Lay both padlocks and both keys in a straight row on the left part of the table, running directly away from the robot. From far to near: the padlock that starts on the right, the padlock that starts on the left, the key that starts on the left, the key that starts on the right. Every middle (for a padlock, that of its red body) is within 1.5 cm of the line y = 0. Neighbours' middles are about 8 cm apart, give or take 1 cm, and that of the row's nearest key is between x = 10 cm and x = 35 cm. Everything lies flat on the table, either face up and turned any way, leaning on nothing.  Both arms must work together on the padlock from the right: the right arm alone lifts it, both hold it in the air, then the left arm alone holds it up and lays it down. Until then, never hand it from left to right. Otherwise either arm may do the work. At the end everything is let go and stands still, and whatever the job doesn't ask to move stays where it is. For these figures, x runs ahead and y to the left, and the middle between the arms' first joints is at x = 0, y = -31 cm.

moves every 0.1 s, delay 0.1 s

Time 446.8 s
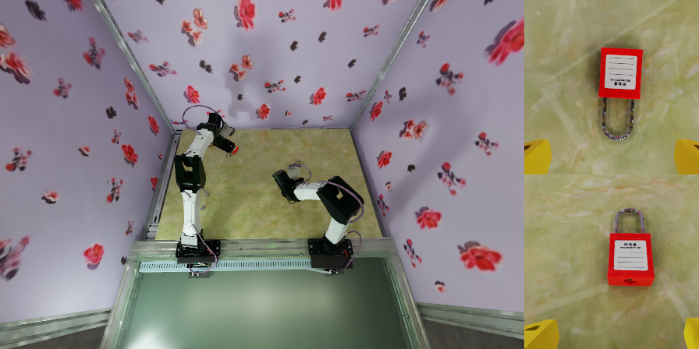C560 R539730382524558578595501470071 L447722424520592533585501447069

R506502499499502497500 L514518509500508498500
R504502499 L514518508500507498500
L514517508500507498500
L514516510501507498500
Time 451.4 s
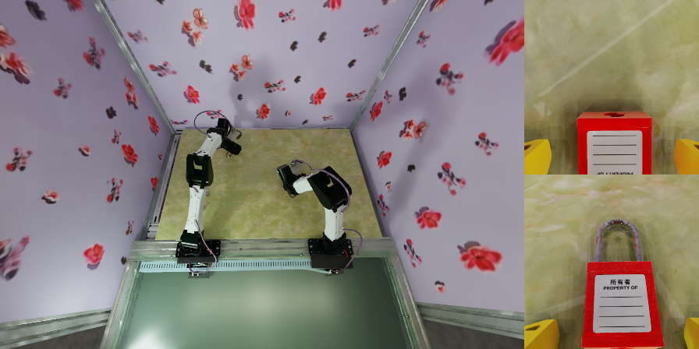C560 R545740394529558576594499465070 L454739434524592533582499443069

L500498498
L500498498
L500498498
L500498498
L500498498
L500498498
L500498499
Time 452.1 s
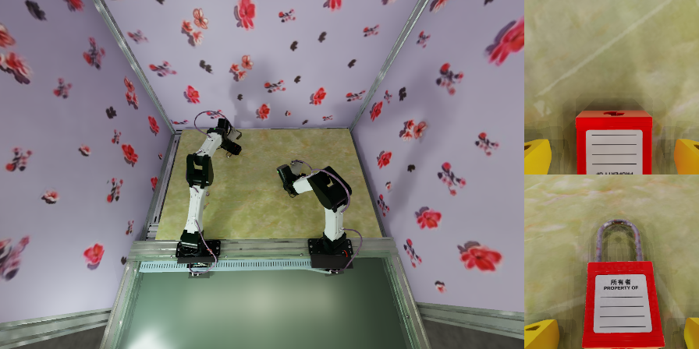C560 R545740394529558576594499465070 L454739433523592532582499443069

L500498500
L500498500
L500497501
L500497501
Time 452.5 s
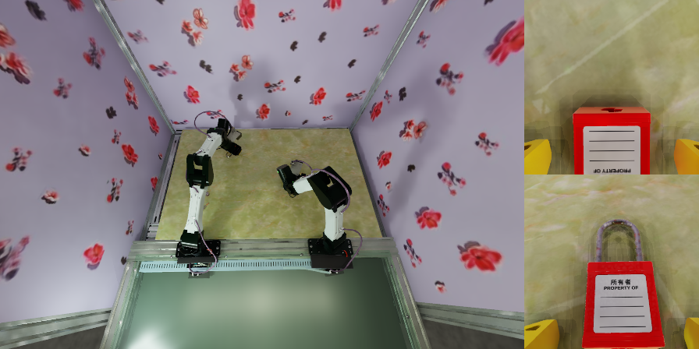C560 R545740394529558576594499465070 L454740433523592531582499443069

L500497501
L500497501
R500500500500500500460 L500498501501500499460
R500500500500500500460 L500498501501500499460
R500500500500500500475 L500498501501500499475
R500500500499500499488 L501498501501500499488
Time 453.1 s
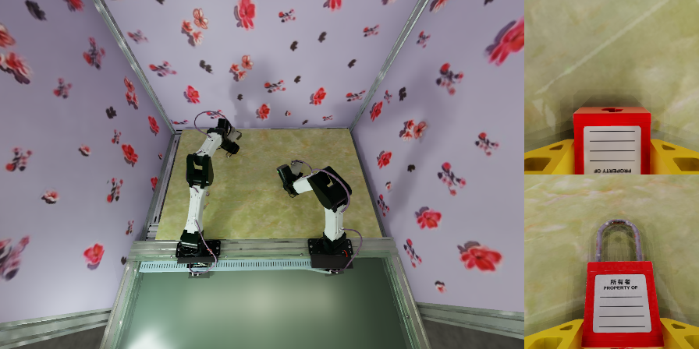C560 R545740394528558576594499465038 L454740433523592531582499443038

R500500500500500499488 L500498501501500499488
R500500500499500499488 L500498501501500499488
R500489499499497499490 L500487501501496500490
R500479499499494499490 L500476501501492500490
R497469499500487500490 L498467498501484500490
